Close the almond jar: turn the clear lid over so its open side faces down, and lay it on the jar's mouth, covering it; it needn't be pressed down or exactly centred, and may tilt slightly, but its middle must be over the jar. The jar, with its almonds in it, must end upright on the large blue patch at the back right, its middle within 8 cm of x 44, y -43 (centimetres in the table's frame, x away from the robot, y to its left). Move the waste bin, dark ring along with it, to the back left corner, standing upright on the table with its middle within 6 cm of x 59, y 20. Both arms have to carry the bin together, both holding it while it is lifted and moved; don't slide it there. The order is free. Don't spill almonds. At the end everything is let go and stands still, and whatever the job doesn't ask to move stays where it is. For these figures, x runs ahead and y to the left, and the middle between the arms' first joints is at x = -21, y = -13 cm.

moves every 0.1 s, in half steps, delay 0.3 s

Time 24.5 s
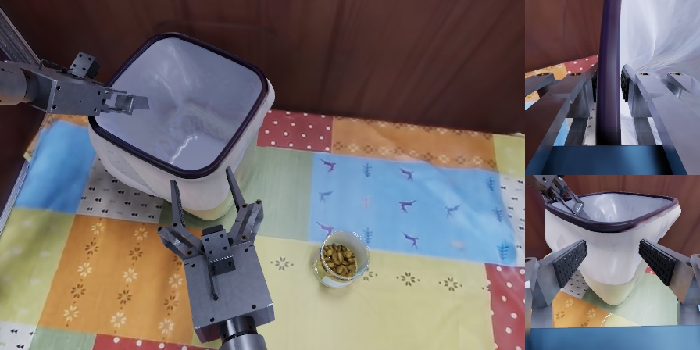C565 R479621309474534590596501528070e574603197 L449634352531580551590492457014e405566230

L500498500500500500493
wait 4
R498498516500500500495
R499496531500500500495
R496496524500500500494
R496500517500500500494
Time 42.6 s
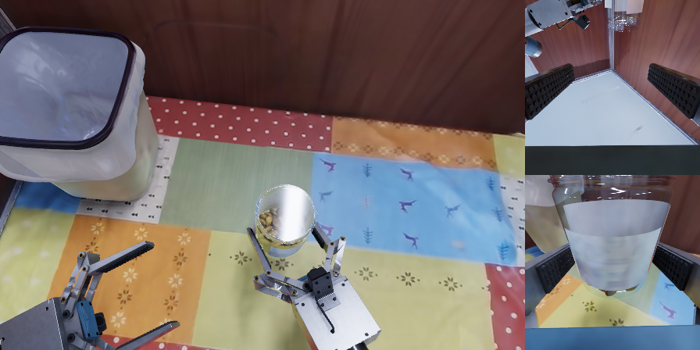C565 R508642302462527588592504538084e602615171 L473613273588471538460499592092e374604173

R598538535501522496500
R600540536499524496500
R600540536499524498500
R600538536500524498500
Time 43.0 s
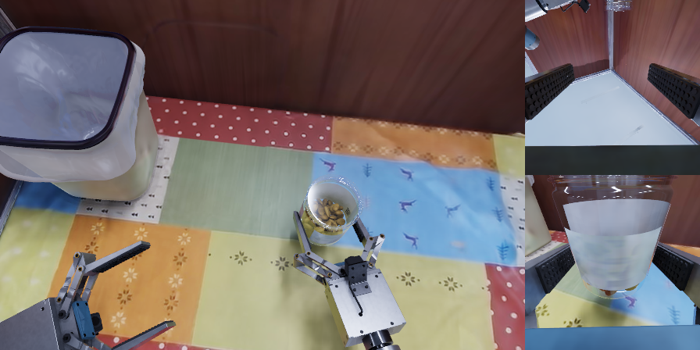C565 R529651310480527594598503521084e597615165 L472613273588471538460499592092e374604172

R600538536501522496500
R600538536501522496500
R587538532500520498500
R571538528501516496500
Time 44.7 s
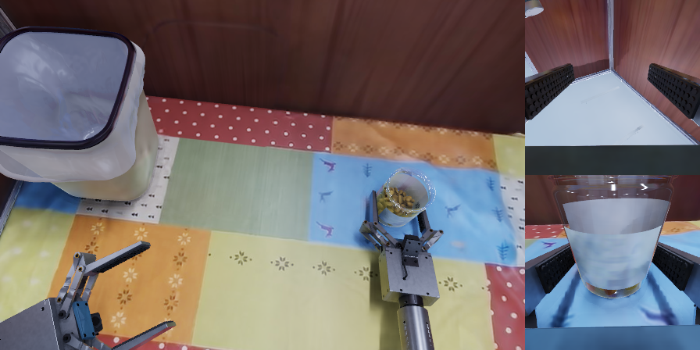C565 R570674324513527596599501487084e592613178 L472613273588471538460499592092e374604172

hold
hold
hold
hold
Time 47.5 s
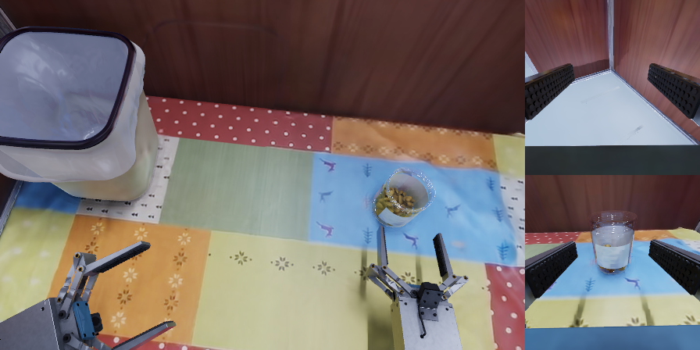C565 R567659302513527595599500487091e596615152 L472613273588471538460499592092e374604172

done
